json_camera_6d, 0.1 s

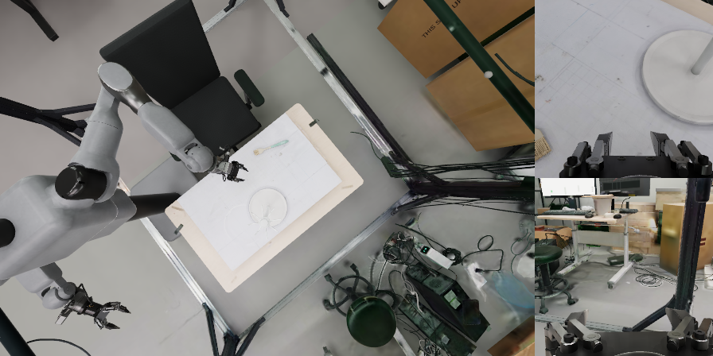R -694 690 930, 78 56 28, -58 81 -2, 88. L -106 -12 962, 50 20 84, -27 96 -7, 43. Camera 1073, -1 -4 -100
{"right": {"position": [-0.694, 0.690, 0.930], "rotation": [0.233, 0.147, -0.961, -0.582, 0.813, -0.017], "gripper": 0.088}, "left": {"position": [-0.106, -0.012, 0.962], "rotation": [0.822, 0.195, -0.535, -0.272, 0.960, -0.070], "gripper": 0.043}}

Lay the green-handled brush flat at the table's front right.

{"right": {"position": [-0.694, 0.690, 0.930], "rotation": [0.233, 0.147, -0.961, -0.582, 0.813, -0.017], "gripper": 0.088}, "left": {"position": [-0.085, -0.040, 0.966], "rotation": [0.861, 0.129, -0.492, -0.183, 0.981, -0.063], "gripper": 0.043}}
